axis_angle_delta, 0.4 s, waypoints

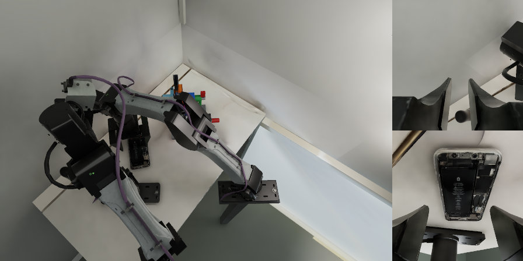R 173 208 40, 1 1 -100, 21 -98 -1, 86. L 130 317 307, 79 53 -30, 34 -79 -51, 23. Camera -192 -8 837, 47 -2 -88, -2 -100 1

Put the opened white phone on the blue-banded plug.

right position: -0.3 -0.9 1.2; rotation: -0.96 0.30 0.00 2.1; gripper: 8.7
left position: 0.0 0.0 0.1; rotation: 0.56 0.52 -0.64 0.2; gripper: 2.4
